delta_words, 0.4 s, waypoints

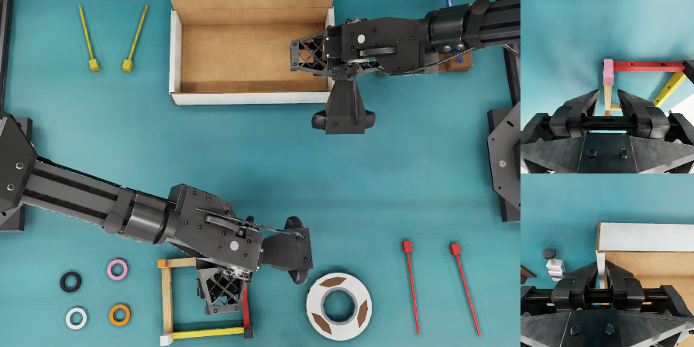R 118 741 355, 0 94 33, -100 0 -1, 8. L -84 745 21, -29 96 -3, 10 0 -100, 34. Camera 766, 0 98 21, 100 0 0

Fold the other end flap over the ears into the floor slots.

R left 5 up 1 away 3 tipaway 1 tipleft 1 close 8 L left 5 down 4 away 1 cw 1 tipleft 1 open 1
